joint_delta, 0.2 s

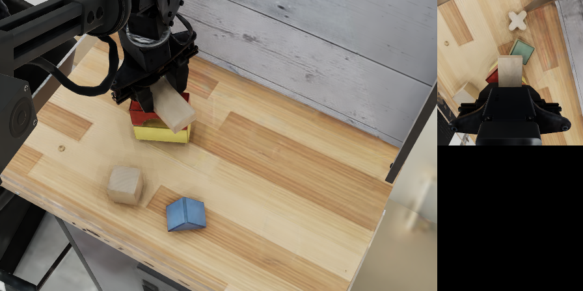R joints 8 11 21 1 57 -59, 312 44 78, 1 -1 -100, 92 -40 1, 29. Camera 16 -177 611, 44 22 -87, 46 -89 0

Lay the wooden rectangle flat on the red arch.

R499501503500498499516
